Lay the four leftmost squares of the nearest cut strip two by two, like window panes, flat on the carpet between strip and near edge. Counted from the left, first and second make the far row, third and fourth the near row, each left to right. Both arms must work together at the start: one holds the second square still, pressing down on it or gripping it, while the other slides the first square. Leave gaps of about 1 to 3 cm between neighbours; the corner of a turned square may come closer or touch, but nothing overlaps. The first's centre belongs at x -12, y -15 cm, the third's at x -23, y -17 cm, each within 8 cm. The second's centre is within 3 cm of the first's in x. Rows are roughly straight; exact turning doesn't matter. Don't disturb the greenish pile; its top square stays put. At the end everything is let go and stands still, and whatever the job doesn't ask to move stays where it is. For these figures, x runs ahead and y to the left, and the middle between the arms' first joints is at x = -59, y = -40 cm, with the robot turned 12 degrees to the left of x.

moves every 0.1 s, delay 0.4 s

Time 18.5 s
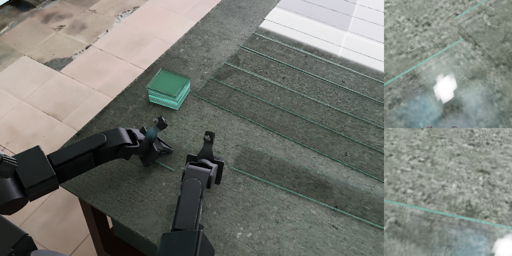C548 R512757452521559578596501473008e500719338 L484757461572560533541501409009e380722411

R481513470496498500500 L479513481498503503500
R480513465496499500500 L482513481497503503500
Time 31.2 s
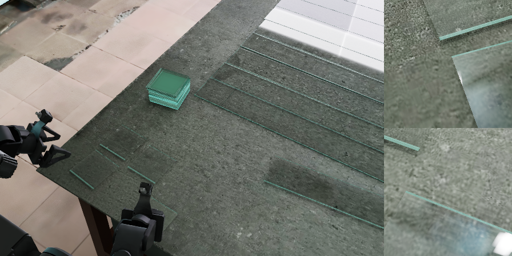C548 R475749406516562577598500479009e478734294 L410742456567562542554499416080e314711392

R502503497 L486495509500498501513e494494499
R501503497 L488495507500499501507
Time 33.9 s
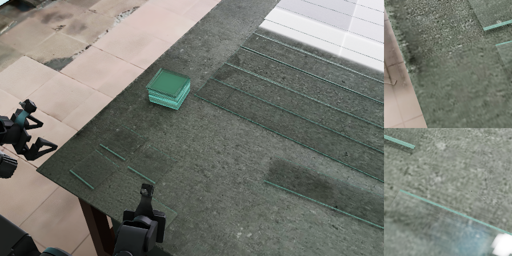C548 R476751406517562577598499479009e479734294 L400738461565562545557500418098e308705392

R489509504
R485508506
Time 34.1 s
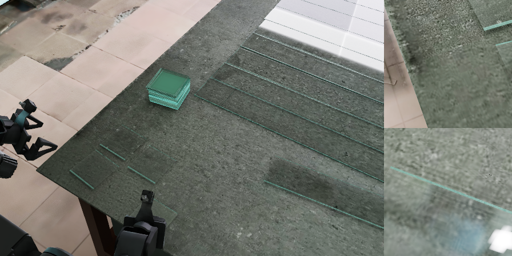C548 R476756405518563576598499478009e478734293 L400738461565562545557500418098e308705392

R478508511498501501500
R474508514
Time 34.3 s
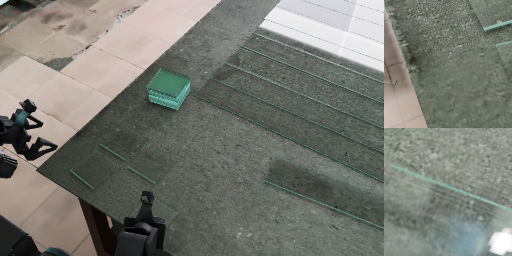C548 R476757406518562577598499478009e478734293 L400738461565562545557500418098e308705392

R470508517498501502500
R472508516
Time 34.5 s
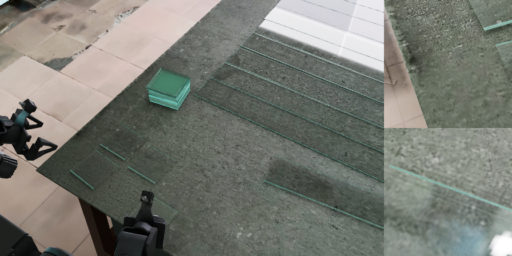C548 R475757407518561577598499478009e477734293 L400738461565562545557500418098e308705392

R471508516498501502500
R473508515
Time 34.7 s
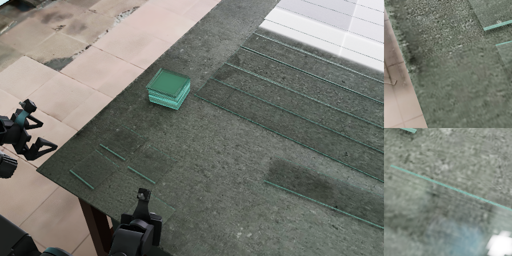C548 R473757409520561577597499476009e475735296 L400738461565562545557500418098e308705392

R472509515498501501500
R473508515498502501500
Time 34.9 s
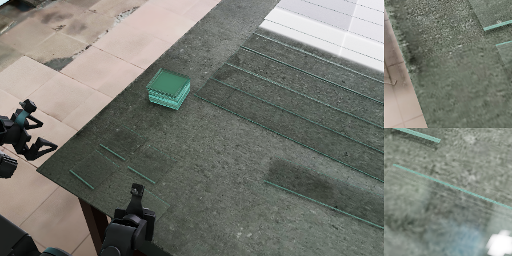C548 R469757412520561577597499475009e471736300 L400738461565562545557500418098e308705392

R472509516497501502500
R472509516497501501500
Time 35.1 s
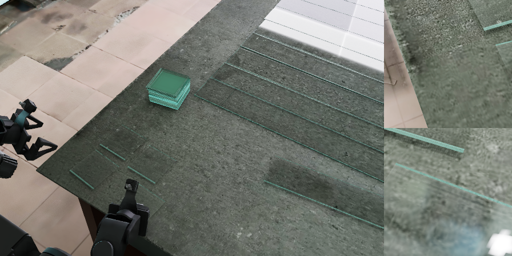C548 R465757416521561577597499474009e468737303 L400738461565562545557500418098e308705392

R477509512e493499519
R479509508e499499516
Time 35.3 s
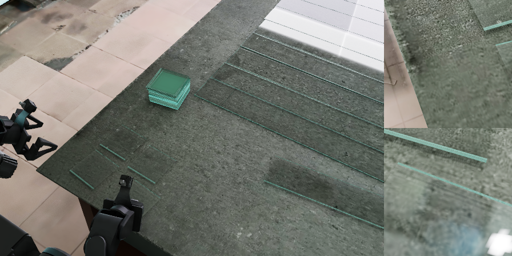C548 R462757419522560577596499472009e464738307 L400738461565562545557500418098e308705392

R486505503498498500500
R493501499
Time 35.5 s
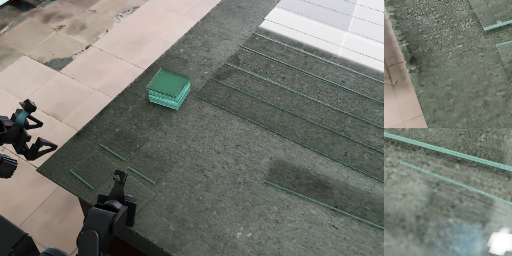C548 R458757422523561576596500471009e461738311 L400738461565562545557500418098e308705392

R493490498
R493479499e508498508
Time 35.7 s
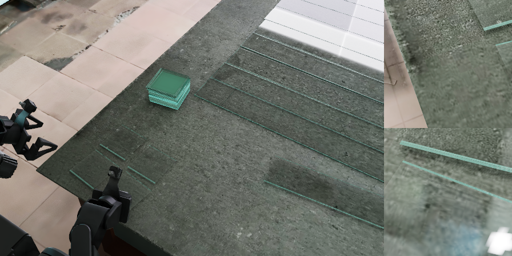C548 R454757425524561576595500470009e459738314 L400738461565562545557500418098e308705392

R500473496e516498504
R509470494503498499500
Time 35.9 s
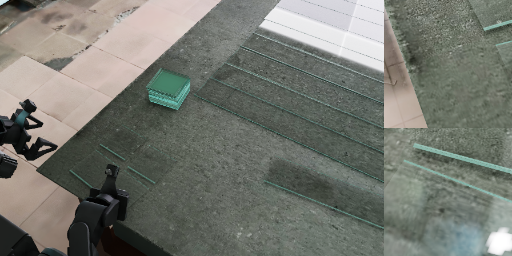C548 R453757426524561576596500470009e460737316 L400738461565562545557500418098e308705392

R520476485502499500523
R522478480502499501523
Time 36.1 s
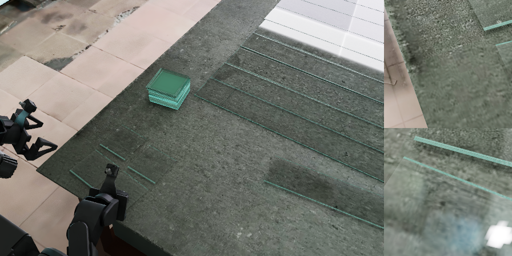C548 R452756424523564573595499470009e461737316 L400738461565562545557500418098e308705392

R524479479502499500513
R526483478502500500522
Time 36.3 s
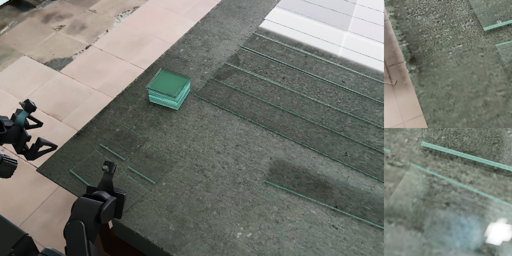C548 R453752423523564573596499471009e464737317 L400738461565562545557500418098e308705392

R525488475502500501520
R525491474501500501511
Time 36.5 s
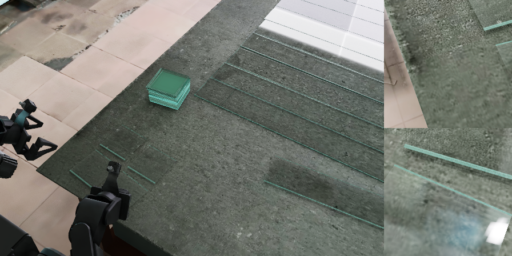C548 R456749420522565573596499472024e468737314 L400738461565562545557500418098e308705392

R526491474501500500521
R526489475501499500521
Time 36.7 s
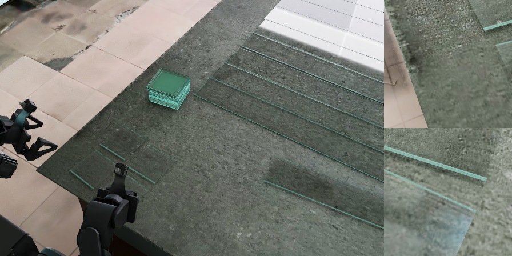C548 R462746416521564574596499473035e473736310 L400738461565562545557500418098e308705392

R525490475501499500512
R525490477502500499522
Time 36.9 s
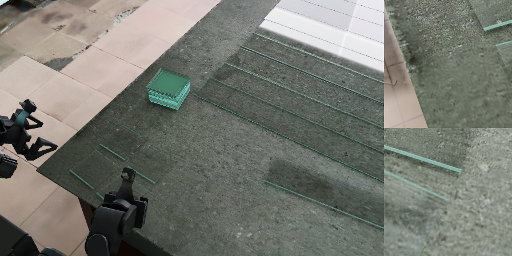C548 R466745411520564574596499474049e478735305 L400738461565562545557500418098e308705392

R521492479501500500520
R517493482501500500511
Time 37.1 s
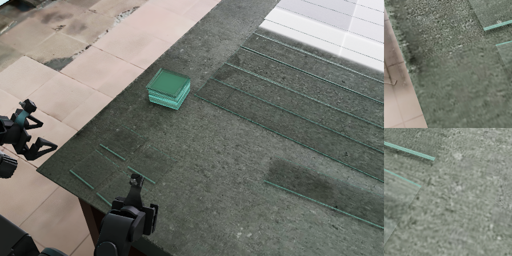C548 R471744407519565574597500475063e482733300 L400738461565562545557500418098e308705392

R515492486
R510494488
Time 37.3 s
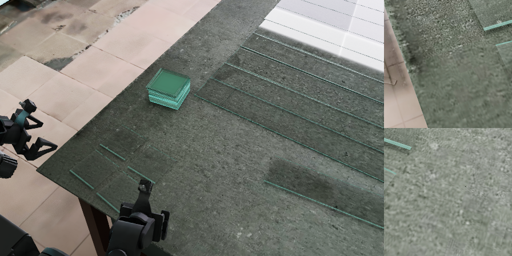C548 R477743402519565574597499476074e487731294 L400738461565562545557500418098e308705392

R508494491501500500511
R506495492501500501511
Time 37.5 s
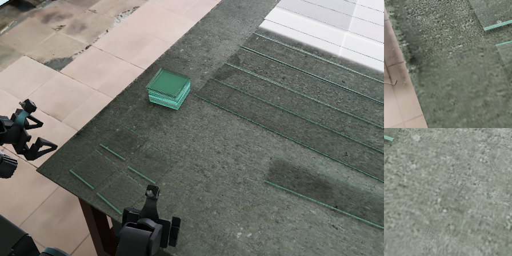C548 R481743398519565573597499476088e490729290 L400738461565562545557500418098e308705392

R506495493501500500506
R505496493
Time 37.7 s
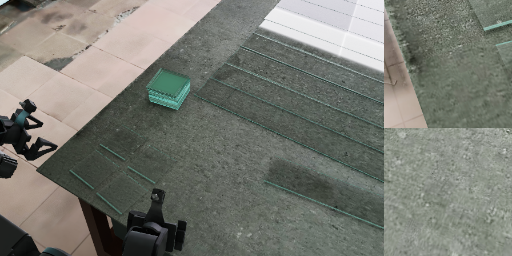C548 R484742395519565574597499476089e492728287 L400738461565562545557500418098e308705392

R504496494
R504496493
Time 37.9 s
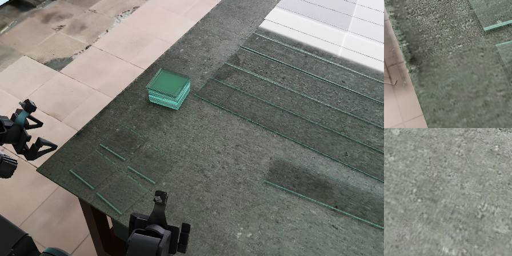C548 R485742394519565574597499476096e494727285 L400738461565562545557500418098e308705392

R503496494
R502496496
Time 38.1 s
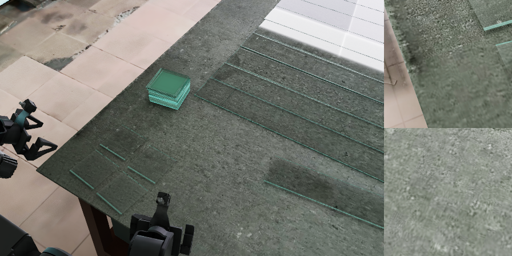C548 R487741393519565574597499476099e495726284 L400738461565562545557500418098e308705392

R500496498
R499496499
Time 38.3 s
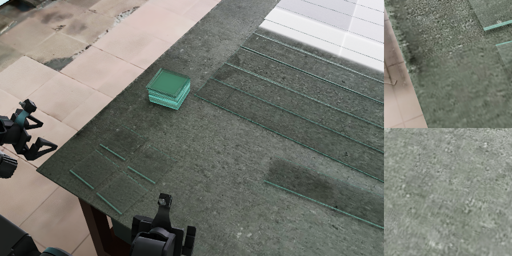C548 R488741392519565574597499476099e496725283 L400738461565562545557500418098e308705392

R499496499
R499496499
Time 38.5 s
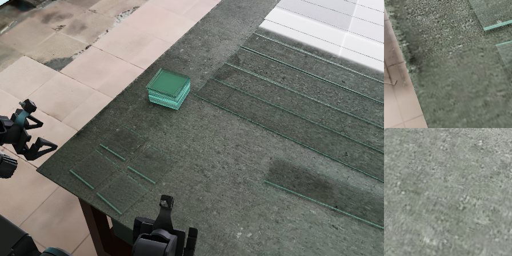C548 R488741391519565574597499476099e496724282 L400738461565562545557500418098e308705392

R499496499
R499497499
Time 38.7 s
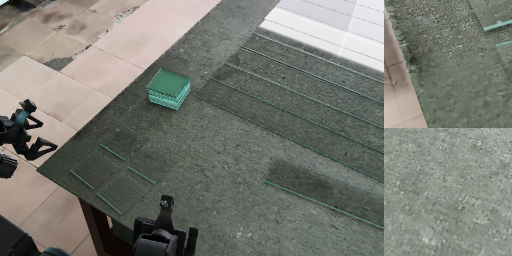C548 R489741391519565574597499476099e496724282 L400738461565562545557500418098e308705392

R499498499
hold
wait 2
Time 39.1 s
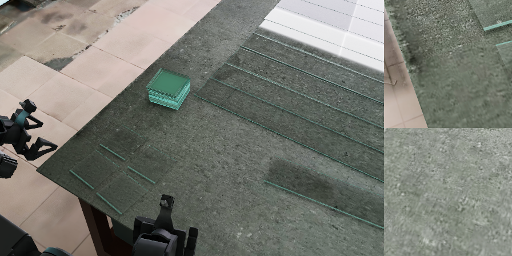C548 R488741391519565574597499476099e496724282 L400738461565562545557500418098e308705392

hold
hold
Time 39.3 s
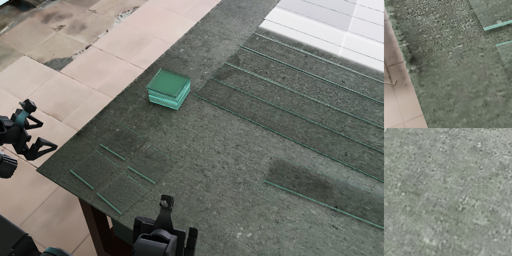C548 R488741391519565574597499476099e496724281 L400738461565562545557500418098e308705392

hold
hold
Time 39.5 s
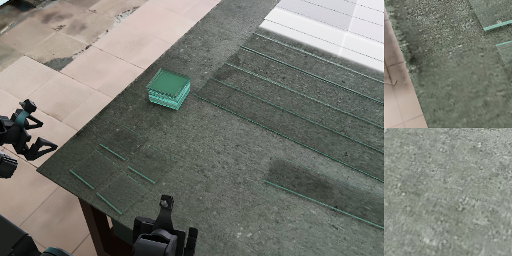C548 R488740391519565574597499476099e496724281 L400738461565562545557500418098e308705392

hold
hold
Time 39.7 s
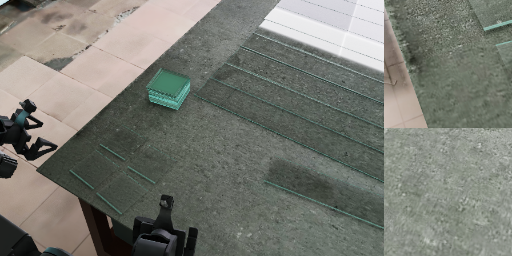C548 R488740391519564574597499476099e496724281 L400738461565562545557500418098e308705392

hold
hold
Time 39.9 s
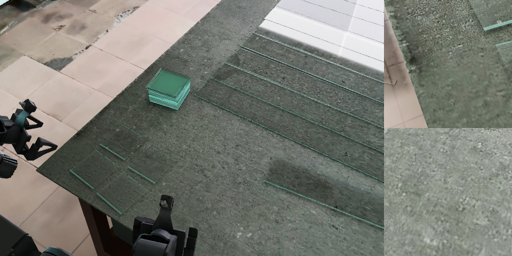C548 R488740391519564574597499476099e496724281 L400738461565562545557500418098e308705392

hold
hold
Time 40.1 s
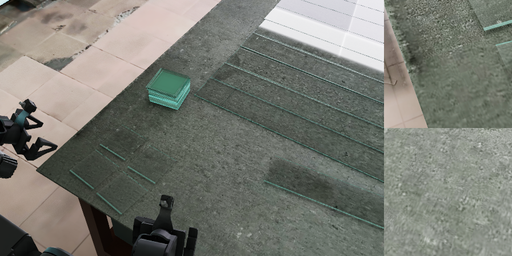C548 R488740391519564574597499476099e496724281 L400738461565562545557500418098e308705392

done
